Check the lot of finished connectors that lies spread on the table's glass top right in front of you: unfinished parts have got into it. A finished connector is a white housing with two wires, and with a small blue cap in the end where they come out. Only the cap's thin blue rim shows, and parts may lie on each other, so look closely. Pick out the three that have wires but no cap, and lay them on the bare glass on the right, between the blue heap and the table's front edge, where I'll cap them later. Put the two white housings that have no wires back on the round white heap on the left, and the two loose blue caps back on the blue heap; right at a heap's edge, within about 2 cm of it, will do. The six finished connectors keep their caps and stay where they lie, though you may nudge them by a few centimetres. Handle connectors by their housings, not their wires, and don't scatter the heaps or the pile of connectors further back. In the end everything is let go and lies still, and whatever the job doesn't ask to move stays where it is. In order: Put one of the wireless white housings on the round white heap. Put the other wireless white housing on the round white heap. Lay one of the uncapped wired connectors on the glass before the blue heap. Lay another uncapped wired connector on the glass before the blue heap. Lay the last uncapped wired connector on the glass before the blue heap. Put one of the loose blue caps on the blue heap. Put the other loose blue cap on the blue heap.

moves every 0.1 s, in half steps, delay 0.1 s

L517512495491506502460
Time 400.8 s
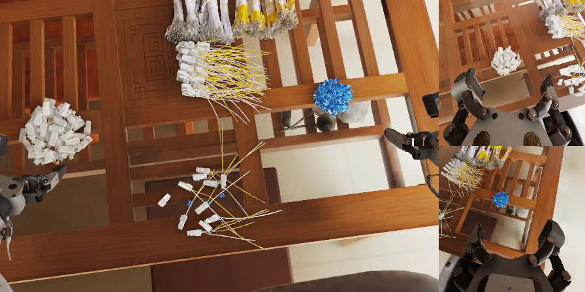C573 R587707330469557576593501537121e596700209 L417703307511558581599504484121e444698195

L534524493481512504460
L549528492474516505460
L555532493472520506460e442488504
L557534492474520509460e430484504
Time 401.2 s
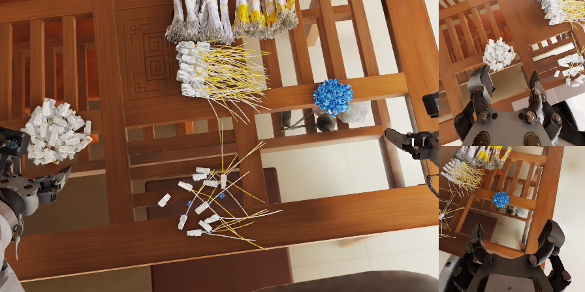C573 R587707330469557576593501537121e596700209 L424708305516569571597503475069e441697197

L554538487471522512461
L558538488471522510477
L557534492473520511490e419466526
L555536489473520513500e394448529
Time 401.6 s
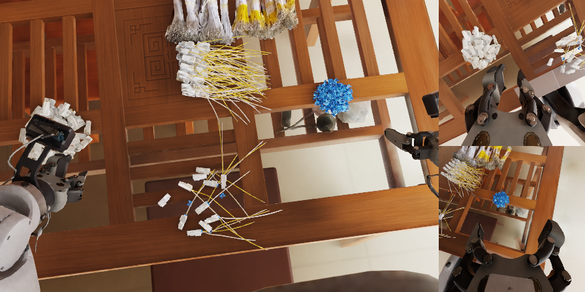C573 R587707330469557576593501537121e596700209 L436715303520583552592502462023e430693201

L552538488472522517500
L552538488472522517500
L552536488474522517500e433434574
L548536488475522519500e448430583
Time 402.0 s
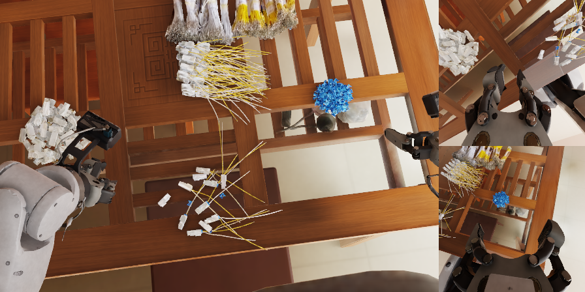C573 R587707330469557576593501537121e596700209 L448723300518593532586501449022e413683210

L547536490475520519500
L549534492475520519500
L551532492477520520500e506442595
L529518498489512514500
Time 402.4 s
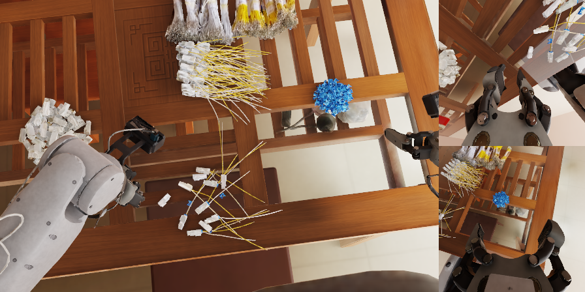C573 R587707330469557576593501537121e596700209 L458730297509599512578500437022e408672226

L524514501494508509500
L529518496492506507500e518484539
L534518493492508507500e520482541
L519510498494506507500
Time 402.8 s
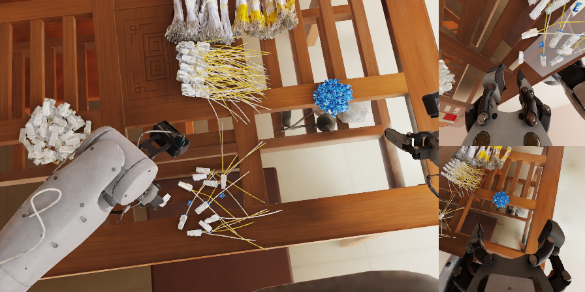C573 R587707330469557576593501537121e596700209 L465734296503600505574501432022e411667236

L519508498
L517508497
L515508497e500474520
L513506497e497466526
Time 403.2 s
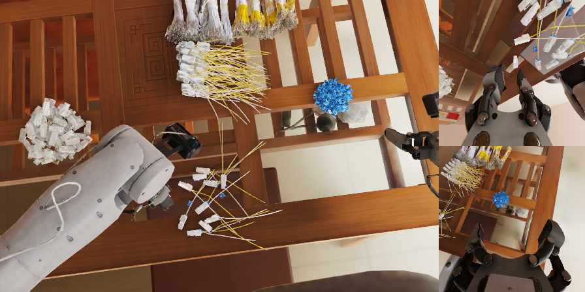C573 R587707330469557576593501537121e596700209 L469736295502600503572501431022e413666240

L503504503499502504500
L508506500
L513506499
L509504498e500472520
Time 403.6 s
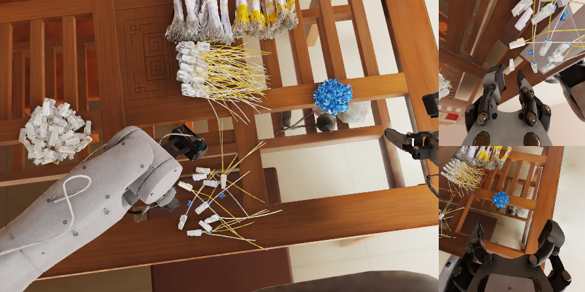C573 R587707330469557576593501537121e596700209 L471737295501600502572501431022e413662243

Le496472518
L493498505
hold
hold
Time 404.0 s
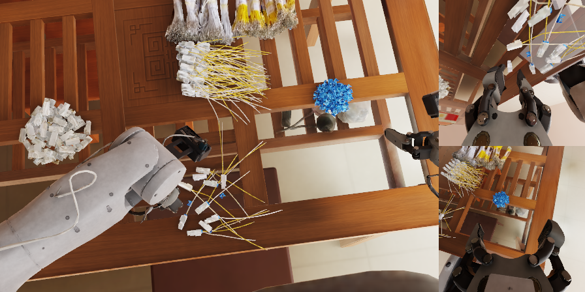C573 R587707330469557576593501537121e596700209 L472737295501600502572501431022e413659245

hold
L496514501
L492530500
L495534497
L499532496e506490511
L502520498e503482515
